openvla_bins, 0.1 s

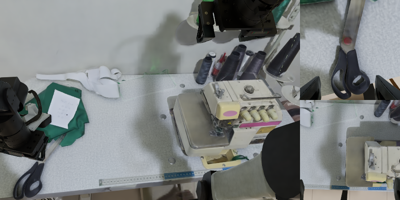R 155 -137 455, -17 21 96, 98 -8 19, 98. L -336 154 598, -8 66 75, 98 19 -6, 59. Camera 654, 8 -66 -75

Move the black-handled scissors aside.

128 128 128 128 128 128 255 128 129 130 128 128 128 153
